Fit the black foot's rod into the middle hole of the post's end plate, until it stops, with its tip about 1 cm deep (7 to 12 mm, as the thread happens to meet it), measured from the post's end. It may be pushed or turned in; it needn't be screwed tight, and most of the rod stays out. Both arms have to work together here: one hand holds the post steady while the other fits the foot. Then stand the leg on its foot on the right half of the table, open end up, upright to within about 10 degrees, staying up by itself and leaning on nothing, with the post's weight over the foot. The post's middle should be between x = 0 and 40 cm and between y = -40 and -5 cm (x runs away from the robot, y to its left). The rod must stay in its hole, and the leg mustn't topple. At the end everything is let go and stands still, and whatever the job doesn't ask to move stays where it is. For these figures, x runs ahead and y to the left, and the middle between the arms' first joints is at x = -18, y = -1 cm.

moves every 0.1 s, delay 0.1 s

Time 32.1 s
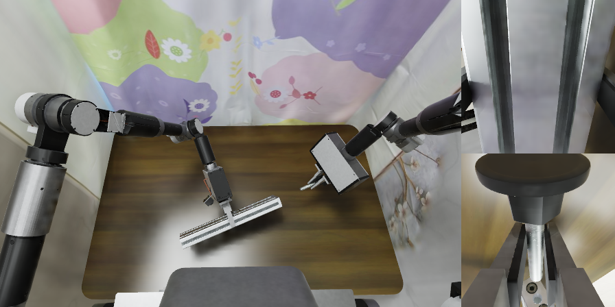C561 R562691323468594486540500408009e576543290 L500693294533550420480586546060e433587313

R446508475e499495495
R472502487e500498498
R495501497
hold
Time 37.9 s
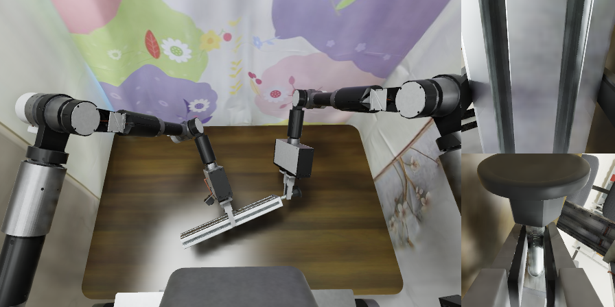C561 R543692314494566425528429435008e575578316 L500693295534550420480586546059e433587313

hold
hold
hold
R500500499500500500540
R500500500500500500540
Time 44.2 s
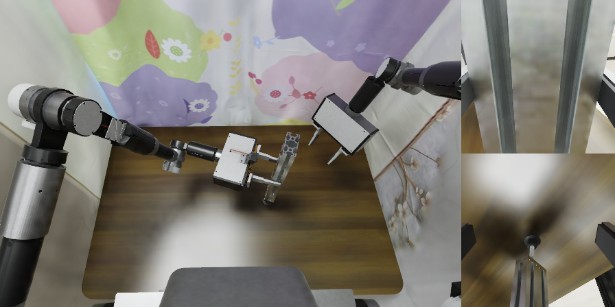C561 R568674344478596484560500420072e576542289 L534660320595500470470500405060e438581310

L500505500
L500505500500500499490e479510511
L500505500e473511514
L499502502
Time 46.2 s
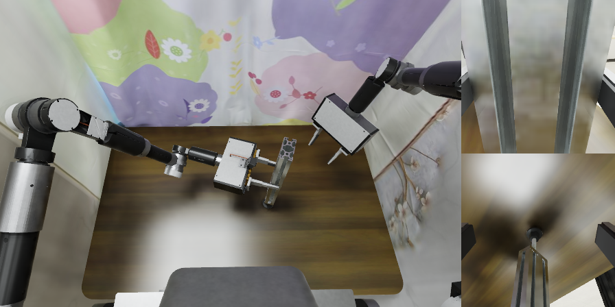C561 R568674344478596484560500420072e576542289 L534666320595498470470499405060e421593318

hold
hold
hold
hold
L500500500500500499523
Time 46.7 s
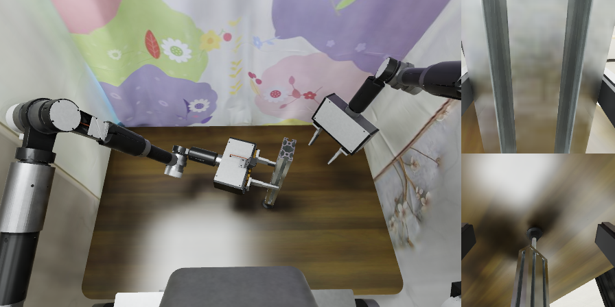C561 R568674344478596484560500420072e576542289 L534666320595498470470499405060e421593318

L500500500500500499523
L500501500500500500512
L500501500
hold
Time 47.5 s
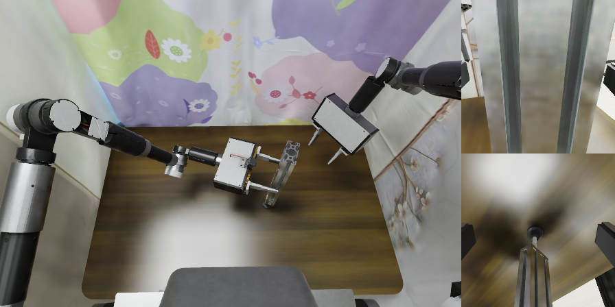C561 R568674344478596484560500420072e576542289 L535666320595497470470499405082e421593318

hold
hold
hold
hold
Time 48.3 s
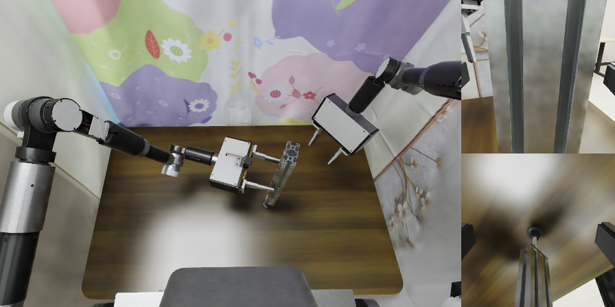C561 R568674344478596484560500420072e576542289 L530665321595495470470499405082e423591317

L466497514e516484492
L477496509e511489494
L491499504e504495497
hold
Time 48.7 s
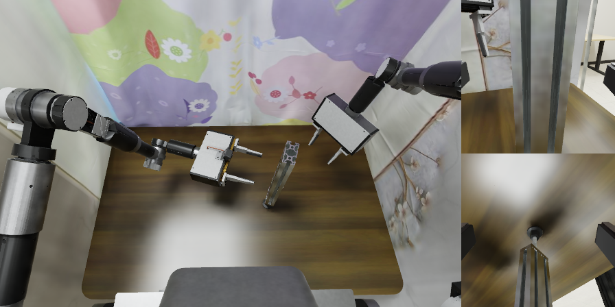C561 R568674344478596484560500420072e576542289 L518663325595496470470500404082e429586314

hold
hold
hold
hold
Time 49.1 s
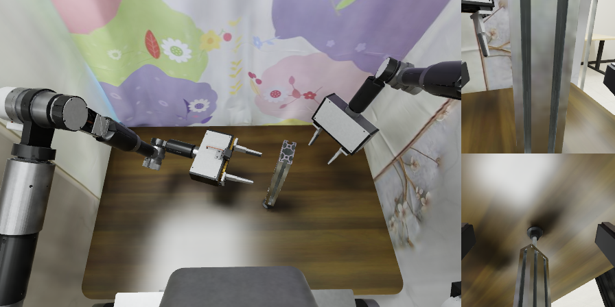C561 R568674344478596484560500420072e576542289 L518663325595496470470500404082e429586314

hold
hold
hold
hold
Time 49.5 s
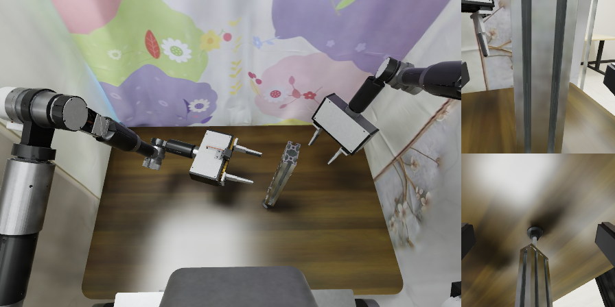C561 R568674344478596484560500420072e576542289 L518663325595496470470500404082e429586314

hold
hold
hold
hold
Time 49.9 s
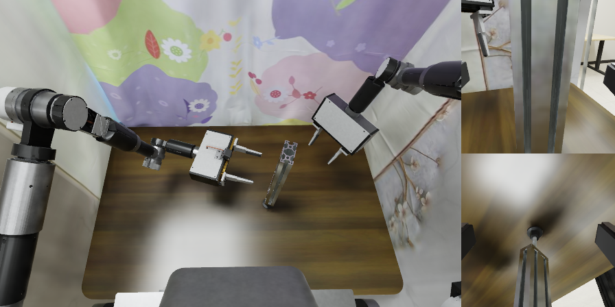C561 R568674344478596484560500420072e576542289 L518663325595496470470500404082e429586314

hold
hold
hold
hold
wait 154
done
